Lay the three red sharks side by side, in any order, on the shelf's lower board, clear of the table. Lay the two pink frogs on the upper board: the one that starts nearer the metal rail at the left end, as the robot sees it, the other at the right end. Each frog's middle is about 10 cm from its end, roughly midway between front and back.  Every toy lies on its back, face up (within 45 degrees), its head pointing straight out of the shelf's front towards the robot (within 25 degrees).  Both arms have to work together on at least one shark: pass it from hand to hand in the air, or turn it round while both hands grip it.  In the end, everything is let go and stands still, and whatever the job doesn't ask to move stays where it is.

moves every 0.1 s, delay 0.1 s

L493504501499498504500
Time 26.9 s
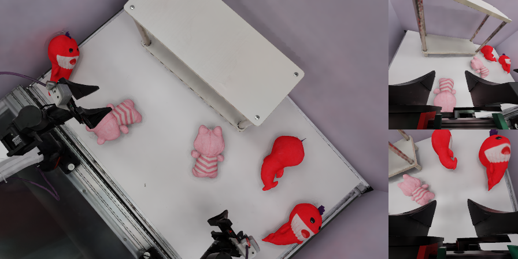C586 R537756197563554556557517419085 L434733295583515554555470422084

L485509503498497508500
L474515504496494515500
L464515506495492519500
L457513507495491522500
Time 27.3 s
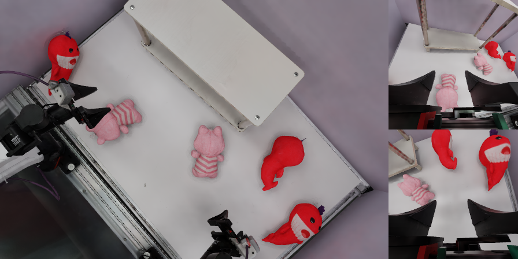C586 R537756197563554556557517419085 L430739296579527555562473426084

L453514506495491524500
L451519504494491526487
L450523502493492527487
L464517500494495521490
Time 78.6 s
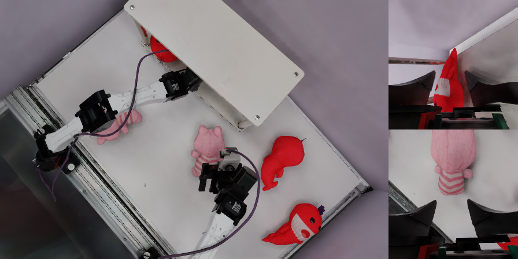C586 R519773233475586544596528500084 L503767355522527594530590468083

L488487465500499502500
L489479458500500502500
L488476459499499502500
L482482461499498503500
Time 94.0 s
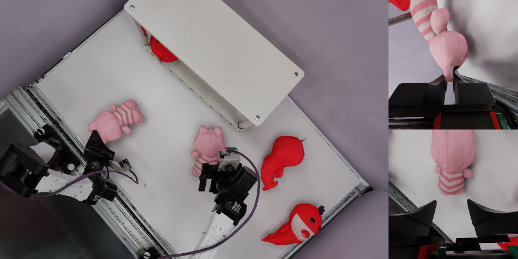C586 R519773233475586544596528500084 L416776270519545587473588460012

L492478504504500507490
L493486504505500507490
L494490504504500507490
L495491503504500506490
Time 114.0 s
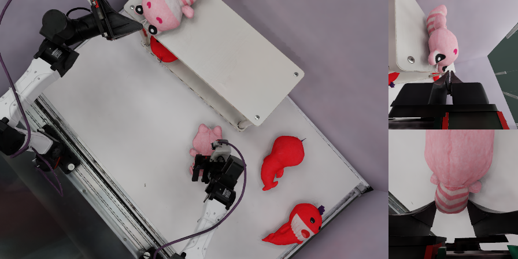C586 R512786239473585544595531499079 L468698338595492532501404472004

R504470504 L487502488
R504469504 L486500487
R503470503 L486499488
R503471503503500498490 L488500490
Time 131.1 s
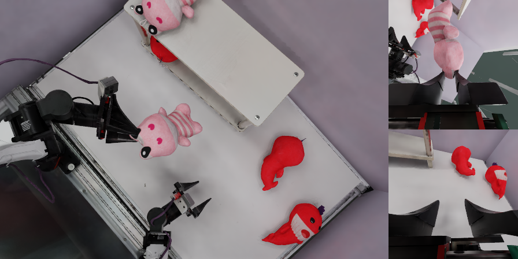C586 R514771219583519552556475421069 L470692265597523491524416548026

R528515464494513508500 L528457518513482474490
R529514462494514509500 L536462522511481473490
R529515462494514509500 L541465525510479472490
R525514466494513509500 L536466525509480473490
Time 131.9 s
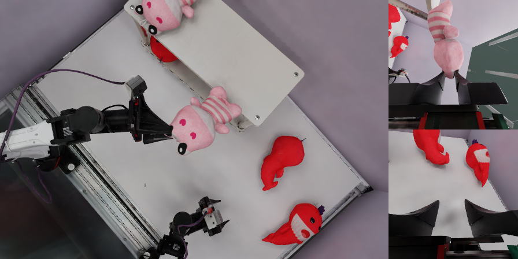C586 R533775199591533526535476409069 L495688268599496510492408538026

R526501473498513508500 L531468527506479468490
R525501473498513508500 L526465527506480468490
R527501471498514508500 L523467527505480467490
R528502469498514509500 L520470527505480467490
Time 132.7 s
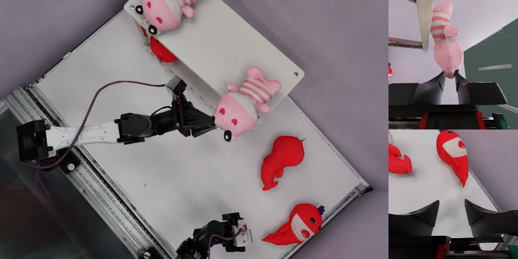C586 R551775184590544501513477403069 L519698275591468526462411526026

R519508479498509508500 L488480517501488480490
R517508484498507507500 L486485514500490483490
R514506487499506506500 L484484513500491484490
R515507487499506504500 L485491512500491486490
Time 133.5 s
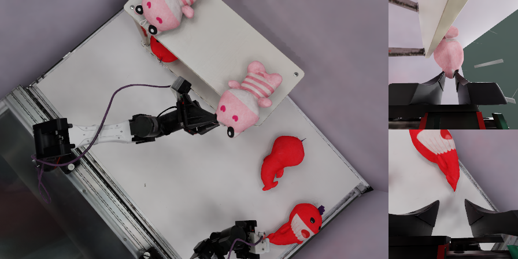C586 R559781176585552491504476403069 L520701277586458529451416523026

R512498500 L487500512499493492490
R512499499 L488501512499493493490
R512499498 L488503512499493493490
R512499498 L489505513499492494490
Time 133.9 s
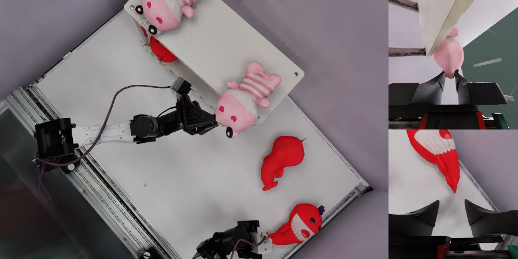C586 R561782176585552491504477403069 L519702277585456529450417523026

R513499498 L489507513498492494490
R511497499 L490506513498492495490
R509496499 L490505513498492496490
R507495499 L491504513498493497490
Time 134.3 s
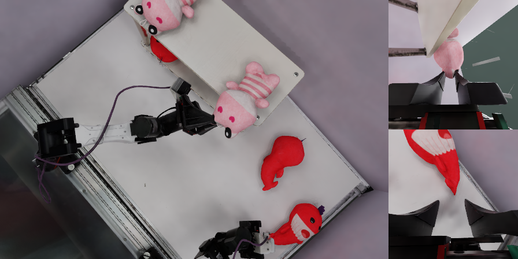C586 R563782176585552491504477403069 L519703277584454528448418523026

R506495499 L492503513498493497490
R506496499 L492503513498493497490
R506496499 L492503513498493497490
R506496499 L492503513498492497490
R506496498 L492503513498492497490
R505496498 L492503512498493497490
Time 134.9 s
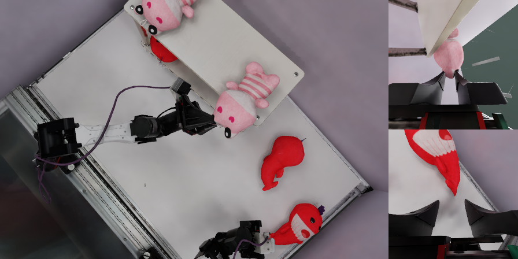C586 R563782176585552491504477403069 L519703277584454528448418523026

R504497498 L492503513498493497490
R503498498 L492503513498493497490
R503498498 L492503513498492497490
R503498498 L492503513498493497490
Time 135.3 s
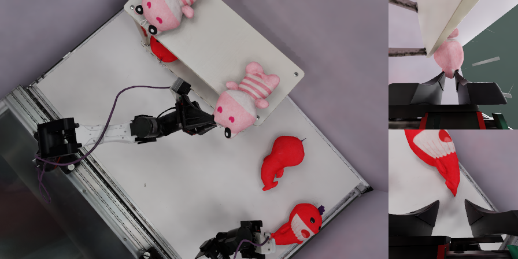C586 R563782176585551491504477403069 L518703276584454528447418522026

R503498498 L493503511498493497490
R503498498 L494502511498493498490
R502498498 L494502510498494498490
R501499498 L494502512498493498490
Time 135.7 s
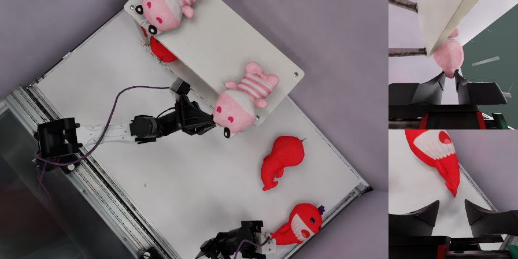C586 R564781176586551491503477403069 L518704277584453529447418522026

R500501498 L494502512498493498490
R499501498 L494502511498494498490
R499501498 L494502511498494498490
R499501498 L494502511498494498490
R499501498 L494501510498494498490
R499501498 L494501510498494498490
R499501498 L495501509498494498490
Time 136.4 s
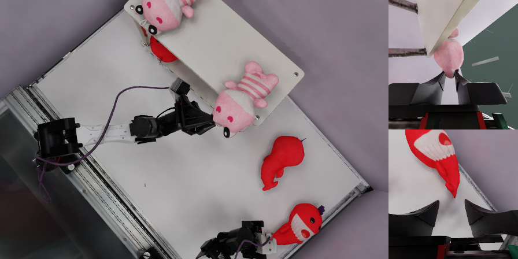C586 R564781176586551491503477403069 L518704277583453530446419522025

R499501498 L496501509498495498490
R499501498 L496501509499495498490
R499501498 L496501509499495499490
R499501498 L496501507499495499490
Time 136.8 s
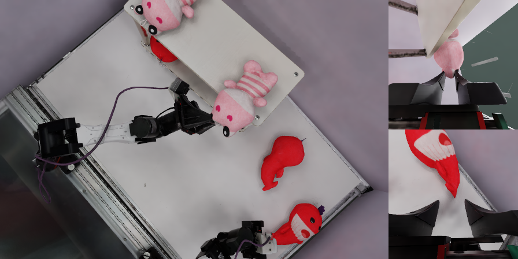C586 R564781176586551491503477403069 L518704277583453530446419522025

R499501498 L496501507499496499490
R499501498 L496501507499496499490
L496500508499496499490
L496500506499496499490
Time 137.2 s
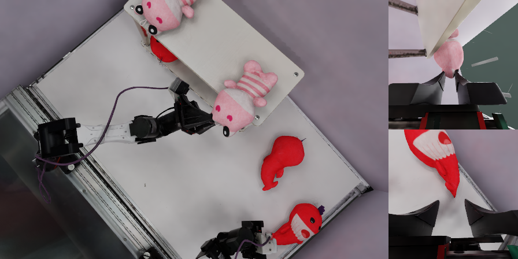C586 R564781176585551491503477403069 L518704277583453531446419522025

R509506497 L495500509499496499490
R519512494500499500500 L494499512499496499490
R530517494 L494499512499496499490
R536516499502498498500 L494499511499496499490
R537510507504496496500 L495498510499496499540
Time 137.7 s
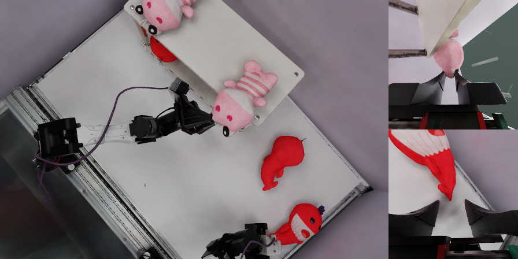C586 R570788171583554485501473404069 L518704277583453531446419522025

R535505512505495495500 L495496509499496499540
R528501512505495495500 L495496509499496499540
R521498511505496495500 L495495509499496498523
R513498510504496496500 L494494509499496498519
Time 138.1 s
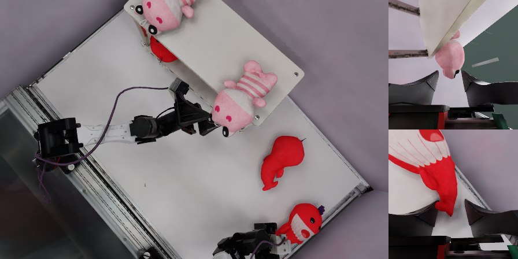C586 R578791171584553487501474404069 L518705278583454531447418522071

R507497509504496497500 L494493509499496497512
R505497508504496497500 L491495499499496498500
R504497508503497498500 L489496492499497497500
R504497507503497498500 L488496490499497497500
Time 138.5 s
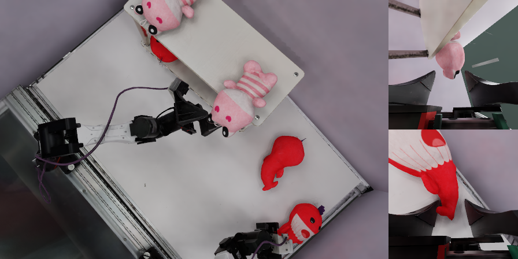C586 R579791172584552488502474403069 L518707278584456533448417522083

R503497507503497498460 L486489488500497495500
R503497507503497498460 L484482488501497493500
R503497507503498498460 L482479490501496492500
R503497507503498498467 L482476492501496492500
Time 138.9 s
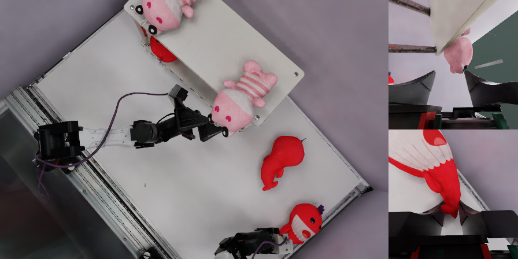C586 R579791172584552488502474403030 L518712273585459532451416523083

R503497507503498498471 L482474494500496491500
R503497507503498498473 L481472495500496491500
R503497507503498498473 L480471495500497491500
R503497507503498498473 L480471495500497491500
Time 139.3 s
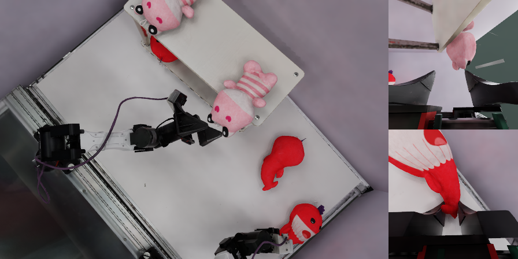C586 R579791172584552488502474403028 L517714270586460533452415522083

R503497507503498498490 L481468497500497490500
R503497506503498498490 L482467500500497490500
R503497505503499498490 L482467502500497490500
R502498503 L483468503500497491500
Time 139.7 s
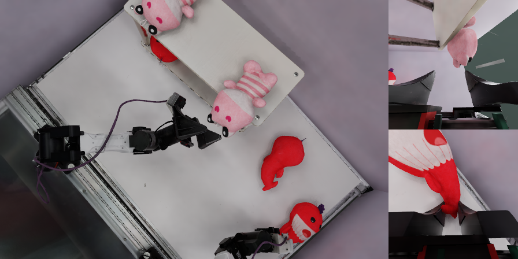C586 R579791173585552491504476403028 L517714269586460533452415522083

R502498502 L483468503500497491500
R501498501 L483468503501497491500
R501498501 L483469503500497491500
R501498501 L484470503500497491500
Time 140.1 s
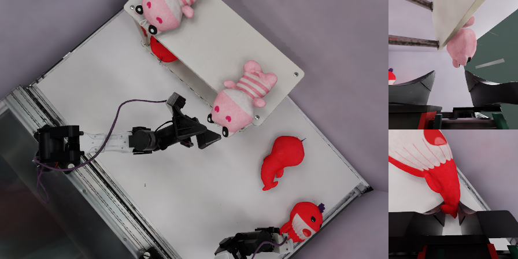C586 R579791173585552491504476403028 L517713269585460533451415522083

R501498501 L484470503500497491500
R501498501 L484469503500497491500
R501498501 L484469503500497491500
R501498501 L484469503500497491500
R501498501 L484470502500497491500
R501498501 L484470502500497491500
L485472502501498491500
L487477501500498493500
L490482501500498494500
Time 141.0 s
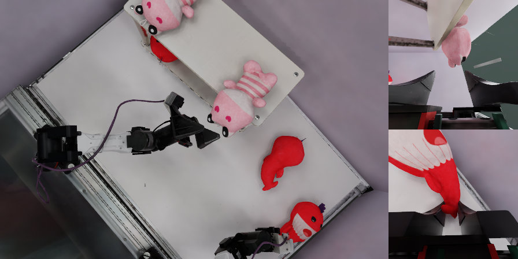C586 R580790174585551491504477403028 L515710269583457534448417521083

L490483502500498495500
L490483501500499495500
L490483501500499495500
L490483501500499495500
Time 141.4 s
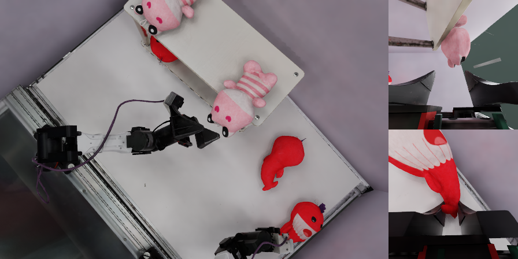C586 R580790174585551491504477403028 L515710269583457534448417521083

L490483501500499495500
L490483501500499495500
L490483501500499495500
L491483501500499495500
L493487501500499496500
L497495501
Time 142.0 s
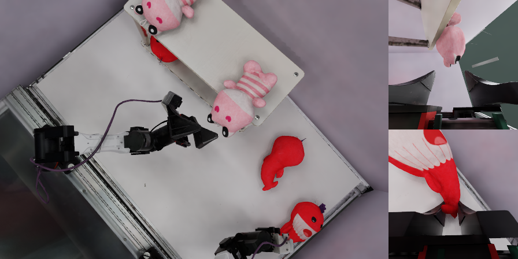C586 R580790174585551491504477403028 L513705269581453535444420521083

hold
L502503501
L502503500
L503502500500495508460
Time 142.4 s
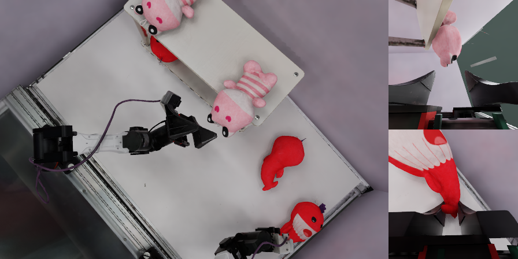C586 R580790174585551491504477403027 L512705269581452535444420521083

L504501501500490515460
L505499500500486522460
L506498501500484526461
L509503503499483530466
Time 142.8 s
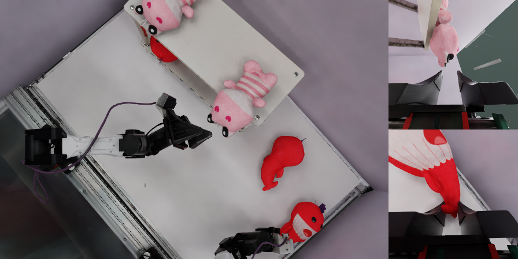C586 R580790174585551491504477403027 L511700268582461542451415517026

L513508506499482532481
L514510506500482532500
L512512506500483531500
L510515506500487524500
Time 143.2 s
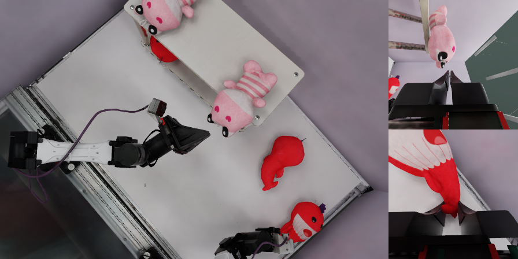C586 R580790174585551491504477403027 L513696268582480554469406512004

L508516506501492518500
L513516514501495512500
L520511520501497508500
L526504524501498505500
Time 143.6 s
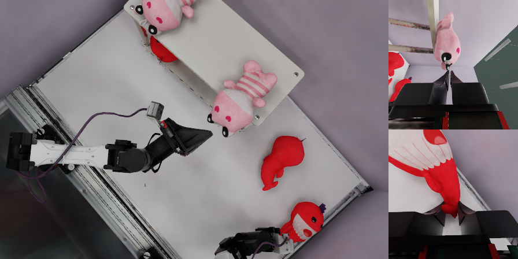C586 R580790174585551491504477403027 L514698268581489558479403511004

L531508528501498505500
L534518529501499507500
L535522527500500507500
L528520518500501506500
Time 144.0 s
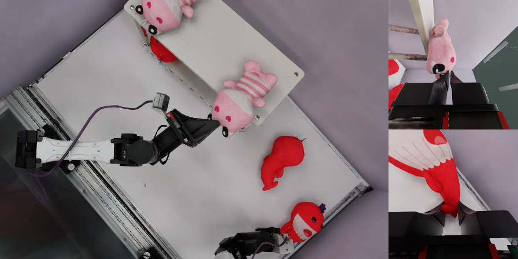C586 R580790174585551491504477403027 L520695276579488560478403510004

L526518517500501506500
L524518517500501506500
L525517518499501505500
L522519517499500505500
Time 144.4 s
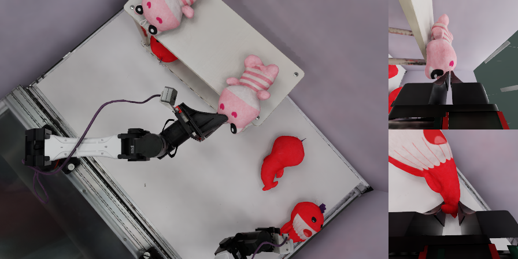C586 R580790174585551491504477403027 L524694279579488560478403509004

L520521516499500506500
L519520514499500506500
L519520514499500505500
L519520516499500505500
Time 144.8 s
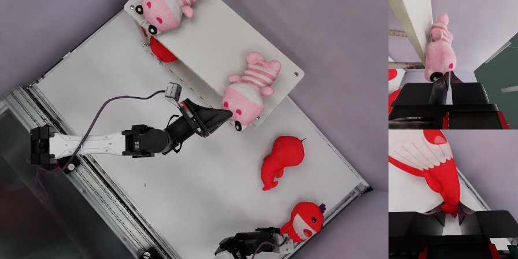C586 R580790174585551491504477403027 L527694281579488560478403509004

L519521516499500505500
L519520516499500505500
L517521514499500505500
L515521512499500505500
